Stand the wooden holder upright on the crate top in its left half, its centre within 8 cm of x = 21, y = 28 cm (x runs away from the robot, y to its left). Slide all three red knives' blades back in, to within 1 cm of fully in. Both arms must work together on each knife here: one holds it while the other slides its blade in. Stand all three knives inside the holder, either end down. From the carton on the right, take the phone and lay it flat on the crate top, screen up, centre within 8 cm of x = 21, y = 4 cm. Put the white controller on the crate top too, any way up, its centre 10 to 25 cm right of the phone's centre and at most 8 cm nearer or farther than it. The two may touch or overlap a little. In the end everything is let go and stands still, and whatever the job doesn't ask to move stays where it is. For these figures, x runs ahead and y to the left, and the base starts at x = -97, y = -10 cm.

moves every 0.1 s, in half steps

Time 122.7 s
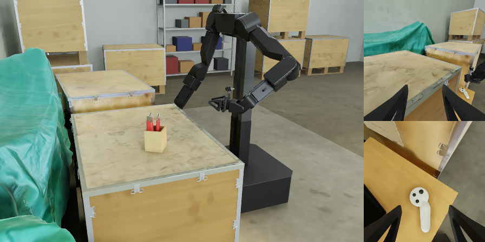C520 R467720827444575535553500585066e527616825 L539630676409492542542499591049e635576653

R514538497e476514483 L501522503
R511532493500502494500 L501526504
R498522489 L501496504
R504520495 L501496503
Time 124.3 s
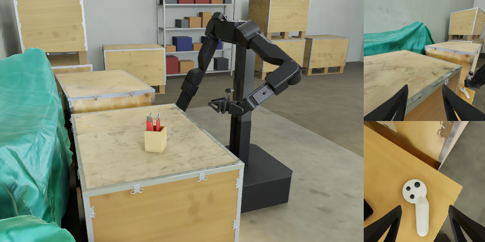C520 R469733827446576535554499584066e521625821 L539632677410491542542500591049e637581651

R498522499 L502500501
R500522500 L502502501
R498520499 L503506503
R498520499 L501502503
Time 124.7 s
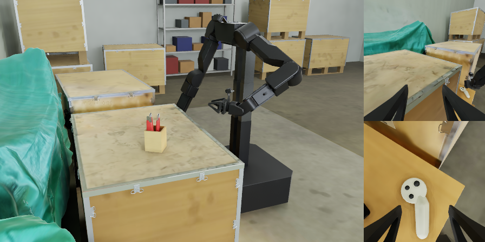C520 R469736827446576536554499584066e521628821 L539633676409492541542500591049e638582650

R498522499 L501506503
R498522499 L503498503
R498522499 L501506503
R498520499 L503506503
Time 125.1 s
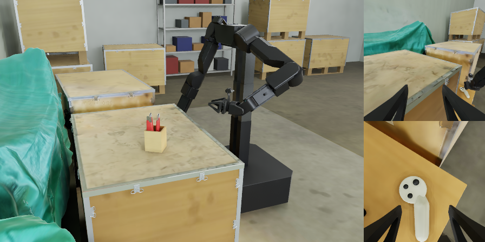C520 R469739827446576536554499584066e521631821 L539633677409491542542500591049e638582649

R498522499 L502506501
R498522499 L502504501
R498522499 L501502503
R498522499 L501504503
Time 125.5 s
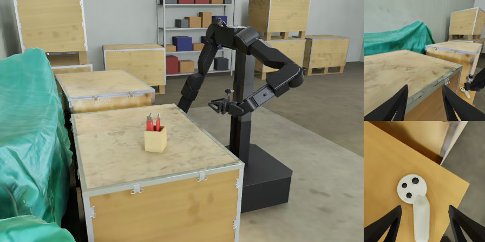C520 R469742827446576536554499584066e521633821 L539633676409491542542500591049e639583648

R498518499 L503504503
R498516499 L502504501
R498516499
R498512499
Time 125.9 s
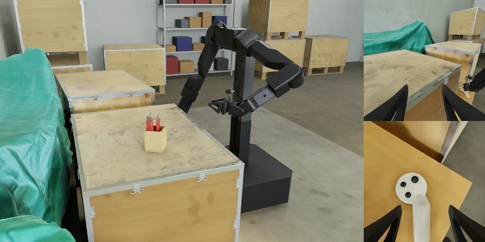C520 R469744827446576535554499584066e521636821 L540633677410491542542500591049e639584648

R498508499
R500504500
hold
hold
